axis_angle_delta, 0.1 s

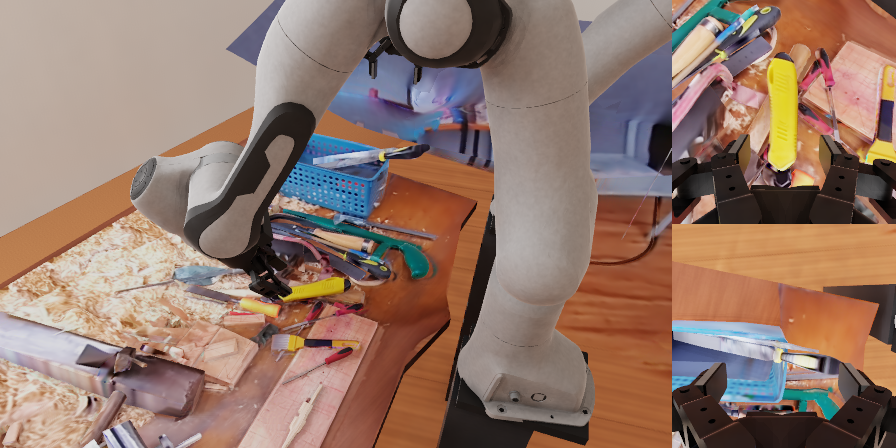R 326 -227 300, -2 0 -100, -100 0 2, 85. L 411 216 90, -44 -36 -82, -52 85 -9, 54. Camera 86 837 808, 25 -72 -65, -94 -33 0

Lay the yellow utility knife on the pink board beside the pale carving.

left position: -0.4 -0.3 -0.6; rotation: 0.29 -0.57 0.77 0.2; gripper: 5.4
